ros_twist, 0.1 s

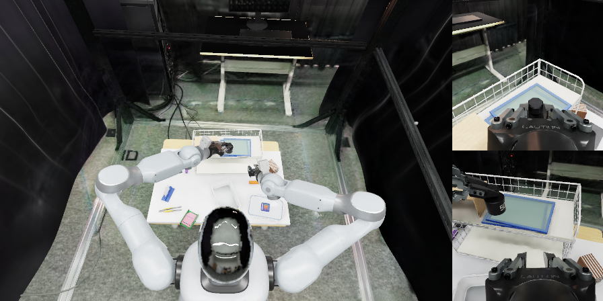R 555 -134 255, 72 19 -67, 26 -97 0, 28. L 661 -15 292, 60 -62 -52, -72 -70 0, 24. Camera -140 5 1406, 57 0 -82, 1 -100 1

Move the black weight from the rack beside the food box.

right_twist: {linear: {x: 0.000, y: 0.000, z: 0.000}, angular: {x: 0.00, y: 0.00, z: 0.00}}
right_gripper: {position: 0.028}
left_twist: {linear: {x: -0.134, y: 0.052, z: 0.028}, angular: {x: 0.01, y: 0.02, z: -0.01}}
left_gripper: {position: 0.010}
